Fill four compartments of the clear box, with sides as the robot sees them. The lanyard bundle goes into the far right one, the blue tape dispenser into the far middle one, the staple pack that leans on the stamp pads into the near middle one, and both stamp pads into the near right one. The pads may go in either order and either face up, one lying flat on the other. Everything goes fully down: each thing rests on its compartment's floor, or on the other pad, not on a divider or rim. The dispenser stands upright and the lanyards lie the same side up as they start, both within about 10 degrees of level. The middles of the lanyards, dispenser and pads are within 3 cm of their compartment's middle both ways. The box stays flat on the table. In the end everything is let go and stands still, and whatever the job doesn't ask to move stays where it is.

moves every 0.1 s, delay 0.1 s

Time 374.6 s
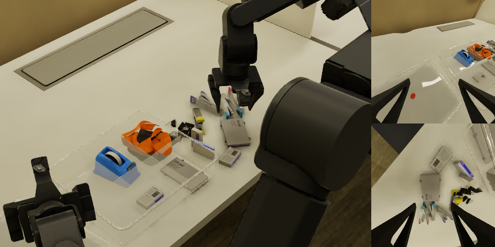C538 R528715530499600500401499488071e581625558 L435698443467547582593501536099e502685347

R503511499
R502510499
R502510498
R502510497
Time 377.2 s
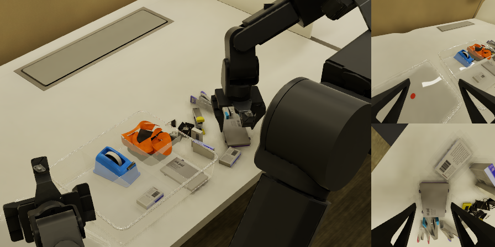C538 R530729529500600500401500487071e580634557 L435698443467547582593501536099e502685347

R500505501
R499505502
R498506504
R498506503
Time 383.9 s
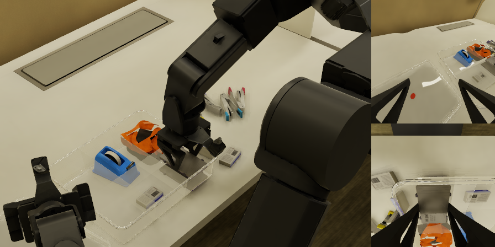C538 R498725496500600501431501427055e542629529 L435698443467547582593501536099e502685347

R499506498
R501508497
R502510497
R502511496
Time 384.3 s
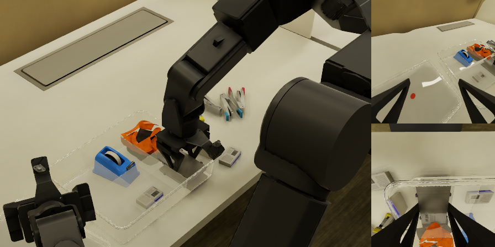C538 R497727496499600501431500428055e542631529 L435698443467547582593501536099e502685347

R502508496e500510498
R502505496e500508499
R502504494
R500501496
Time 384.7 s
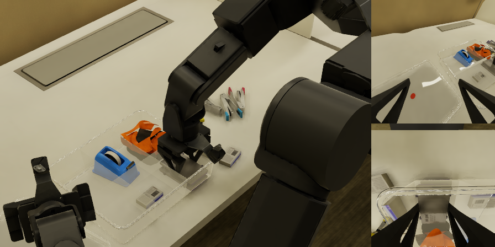C538 R498729496500600501431501427055e542634529 L435698443467547582593501536099e502685347

R500501497
R500501497
R500501497
R500501497
R500501497
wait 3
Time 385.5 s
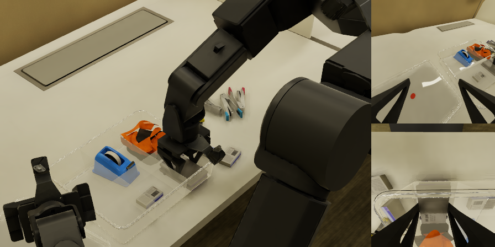C538 R498729495500600501431501427055e542634529 L435698443467547582593501536099e502685347

hold
R500500500500500500514
R500500500500500500506
hold
hold
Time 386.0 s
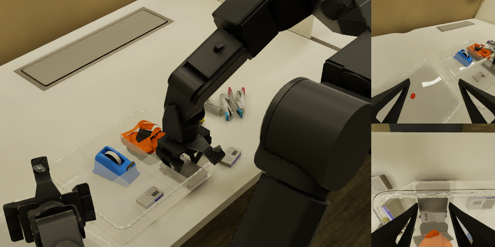C538 R498729495500600501431500427062e542634529 L435698443467547582593501536099e502685347

hold
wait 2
R498492501
R496484501
R495472501
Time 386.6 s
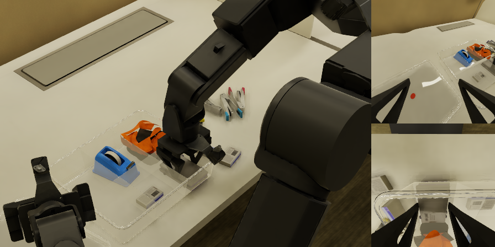C538 R498729495501600500431501427060e542633529 L435698443467547582593501536099e502685347

R494461501
R495453500
R499451501
R500456502
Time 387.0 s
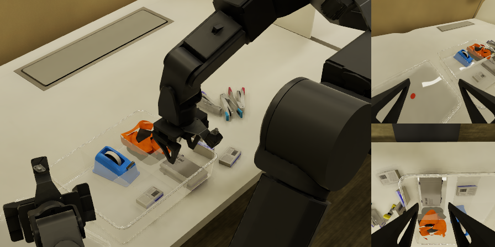C538 R496715494501600501431501427060e542625530 L435698443467547582593501536099e502685347

R500462505
R502479507
R502491506
R504497506
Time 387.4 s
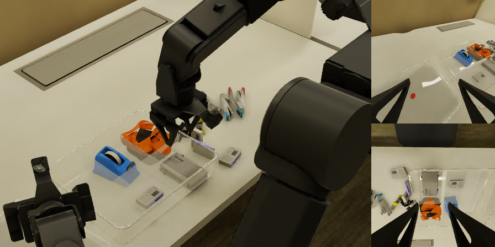C538 R496704493500600501432500427060e543617531 L435698443467547582593501536099e502685347

R504497506
R504497506e503493503
R503497506
R500497508
R501500505
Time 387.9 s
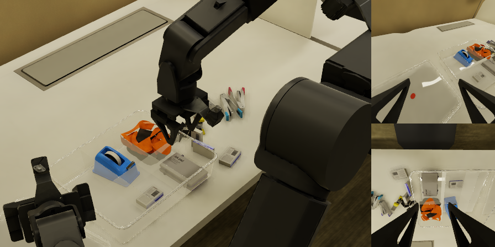C538 R496703493500600499432499427060e543616531 L435698443467547582593501536099e502685347

R502501503
hold
hold
hold
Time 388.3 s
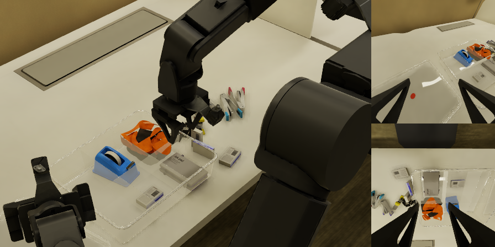C538 R497703494500600500431500427060e544616531 L435698443467547582593501536099e502685347

hold
hold
hold
hold
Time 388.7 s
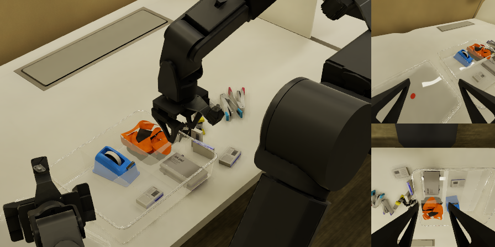C538 R497703494500600500431500427060e544615531 L435698443467547582593501536099e502685347

hold
hold
hold
hold
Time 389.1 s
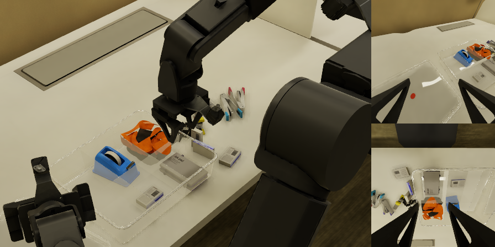C538 R497703494500600500431500427060e544615531 L435698443467547582593501536099e502685347

hold
hold
hold
hold
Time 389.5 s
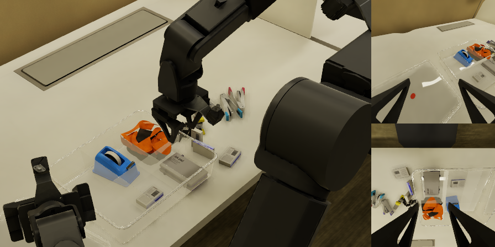C538 R497703494500600500431500427060e544615531 L435698443467547582593501536099e502685347

done
